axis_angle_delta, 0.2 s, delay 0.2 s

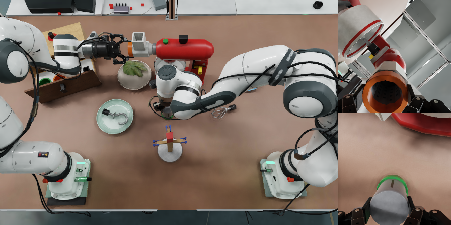R 288 38 76, 0 0 -100, 30 -95 -1, 61. L 525 202 261, -4 -100 4, 71 0 71, 71. Camera -106 22 1058, 36 1 -93, 0 -100 -1

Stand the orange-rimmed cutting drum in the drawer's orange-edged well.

right position: 0.0 -0.2 0.3; rotation: -0.18 -0.98 -0.04 0.1; gripper: 2.1
left gripper: 3.0
